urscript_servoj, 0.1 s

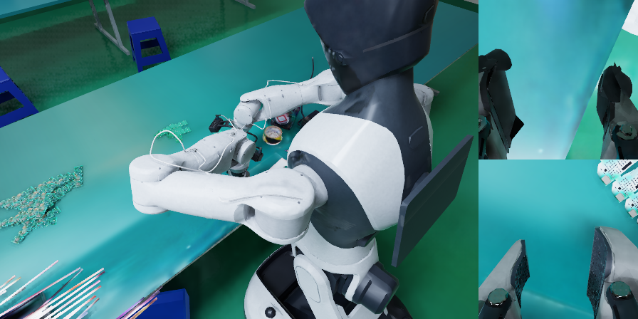R joints -10 -73 -5 -70 -9 30 60, 504 -42 72, 25 9 -96, 46 -89 3, 40. L joints -3 -53 21 -115 16 2 -63, 299 98 109, 3 -9 -100, -98 -20 -1, 52. Camera -174 501 999, 50 -42 -76, -65 -76 0
servoj([-0.1759, -1.2731, -0.0840, -1.2257, -0.1541, 0.5168, 1.0447]) # right
rq_move(170) # right
servoj([-0.0439, -0.9249, 0.3665, -2.0109, 0.2706, 0.0403, -1.1012]) # left
rq_move(144) # left

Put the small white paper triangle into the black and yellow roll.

servoj([-0.2167, -1.3711, -0.0640, -1.1441, -0.1533, 0.5841, 0.9954]) # right
rq_move(169) # right
servoj([-0.0712, -0.7901, 0.3883, -2.0594, 0.2956, -0.0362, -1.0757]) # left
rq_move(142) # left
